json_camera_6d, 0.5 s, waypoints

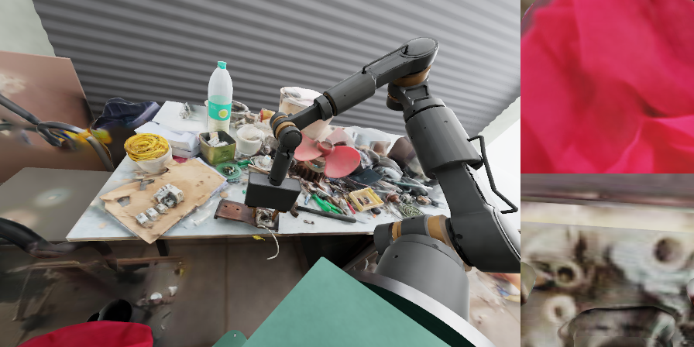R 11 133 565, -20 76 62, 98 16 11, 57. L -696 610 405, -55 27 79, 71 -35 61, 72. Base. Head -42 45. Camera 511, 20 -75 -63
{"right": {"position": [0.011, 0.133, 0.565], "rotation": [0.017, -0.635, 0.773, 0.980, 0.164, 0.113], "gripper": 0.057}, "left": {"position": [-0.696, 0.610, 0.405], "rotation": [-0.443, -0.896, 0.003, 0.711, -0.350, 0.610], "gripper": 0.072}, "base": [0.000, 0.000, 0.000], "head": [-0.740, 0.780]}

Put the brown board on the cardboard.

{"right": {"position": [0.013, 0.130, 0.552], "rotation": [0.267, -0.571, 0.777, 0.944, 0.317, -0.092], "gripper": 0.016}, "left": {"position": [-0.696, 0.610, 0.405], "rotation": [-0.443, -0.896, 0.004, 0.712, -0.350, 0.610], "gripper": 0.072}, "base": [0.000, 0.000, 0.000], "head": [-0.739, 0.778]}
